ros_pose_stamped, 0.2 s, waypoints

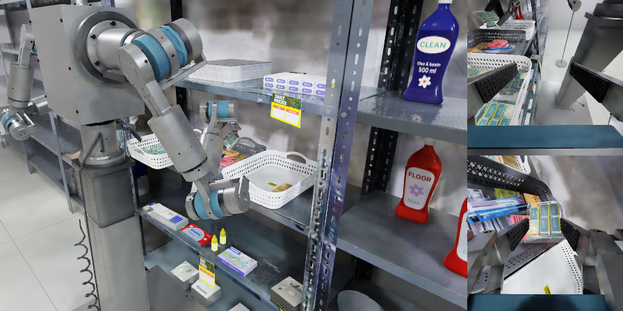R 481 -79 135, 72 44 -54, 69 -34 64, 58. L 202 219 112, 11 -89 -45, -99 -12 0, 93. Camera -352 -954 551, 65 67 -37, 72 -69 1
right_pose: {position: {x: 0.4811, y: -0.0795, z: 0.1355}, orientation: {x: 0.669, y: 0.569, z: 0.474, w: 0.072}}
right_gripper: {position: 0.0578}
left_pose: {position: {x: 0.2019, y: 0.2191, z: 0.1120}, orientation: {x: 0.638, y: -0.563, z: 0.392, w: 0.349}}
left_gripper: {position: 0.0931}

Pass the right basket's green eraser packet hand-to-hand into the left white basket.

right_pose: {position: {x: 0.4401, y: -0.0169, z: 0.1476}, orientation: {x: 0.486, y: 0.697, z: 0.525, w: 0.044}}
right_gripper: {position: 0.0473}
left_pose: {position: {x: 0.2006, y: 0.2184, z: 0.1100}, orientation: {x: 0.637, y: -0.564, z: 0.391, w: 0.351}}
left_gripper: {position: 0.0930}
